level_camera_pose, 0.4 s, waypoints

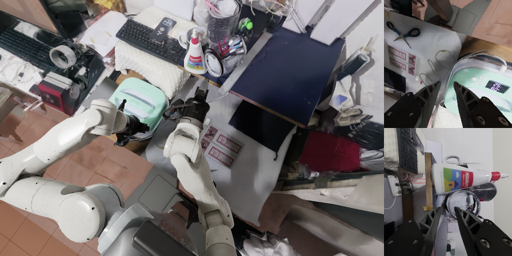R 53 581 343, 30 7 95, 7 -100 5, 29. L -208 778 244, 24 96 17, -95 19 25, 28. Camera 966, 0 95 30, 100 0 0
R513645336530507595507400505029 L448694311524596517405519525028

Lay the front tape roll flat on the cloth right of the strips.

R513645336532505595505400504027
